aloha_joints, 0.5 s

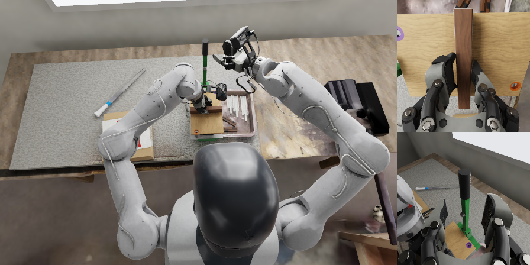R joints -126 54 145 -86 39 -11 11, 594 -44 378, 64 75 -18, 75 -66 -8, 54. L joints -19 -72 -2 -67 -14 -42 -79, 484 7 136, -2 -34 -94, -100 2 1, 22. Camera 57 57 1015, 34 -1 -94, -6 -100 -1
[-0.333, -1.251, -0.026, -1.176, -0.246, -0.737, -1.373, 0.18, -2.204, 0.940, 2.526, -1.493, 0.680, -0.190, 0.190, 0.45]

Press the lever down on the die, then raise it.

[-0.344, -1.234, 0.038, -1.208, -0.227, -0.729, -1.296, 0.06, -2.295, 1.088, 2.552, -1.338, 0.701, -0.192, 0.167, 0.46]
